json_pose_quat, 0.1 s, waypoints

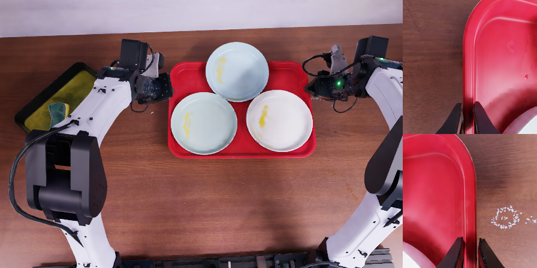R 470 -301 83, 40 36 -84, -2 -92 -40, 10. L 482 105 82, 36 -43 -83, -5 -90 44, 10. Camera 67 27 789, 37 -1 -93, -4 -100 0
{"right": {"position": [0.470, -0.301, 0.083], "rotation": [0.197, -0.959, 0.051, -0.198], "gripper": 0.010}, "left": {"position": [0.482, 0.105, 0.082], "rotation": [0.227, 0.956, 0.016, 0.184], "gripper": 0.010}}

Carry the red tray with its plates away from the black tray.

{"right": {"position": [0.457, -0.298, 0.044], "rotation": [0.207, -0.963, 0.061, -0.164], "gripper": 0.000}, "left": {"position": [0.473, 0.104, 0.043], "rotation": [0.218, 0.962, 0.018, 0.163], "gripper": 0.000}}
